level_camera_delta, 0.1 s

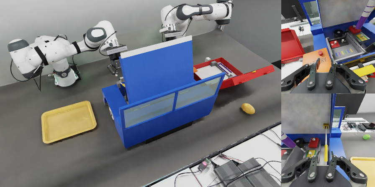R -112 771 894, 32 66 -68, -91 0 -42, 42. L 232 803 1137, 18 74 -65, -98 6 -20, 42. Camera 1077, 0 71 70, 100 0 0

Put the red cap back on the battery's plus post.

R500500500500500500501 L525505489507503506499
